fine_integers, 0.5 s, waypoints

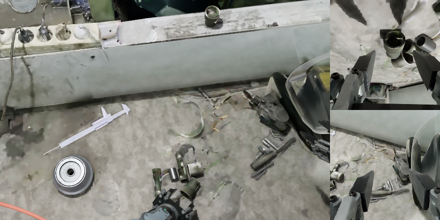R 350 -299 290, 67 25 -70, 35 -94 0, 49. L 294 -12 60, 38 -40 -83, 74 67 1, 50. Camera 111 70 1201, 35 -7 -93, -19 -98 0
35033,-29925,29022,-27351,-4879,-11417,4860,29440,-1214,5962,10554,23605,-3015,5047

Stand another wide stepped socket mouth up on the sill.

34953,-29878,28948,-27351,-4884,-11392,4910,29550,-961,5818,10373,23731,-3033,4894
